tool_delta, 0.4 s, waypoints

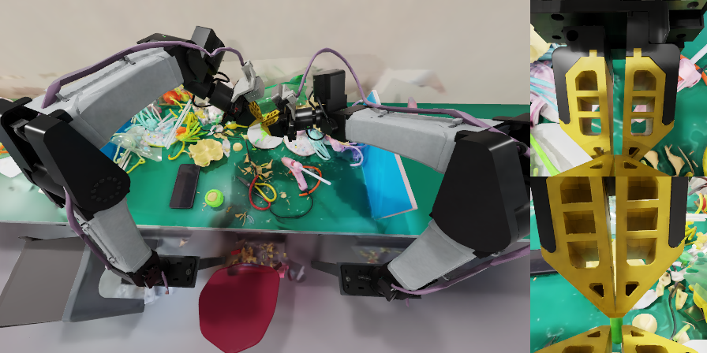R -7 376 336, -96 28 9, 10 3 99, 5. L -26 354 339, 79 61 -7, -9 -1 -100, 0. Camera 550, -2 91 42, 100 2 0

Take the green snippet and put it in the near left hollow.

R502501500500501498495 L500500500500500500514
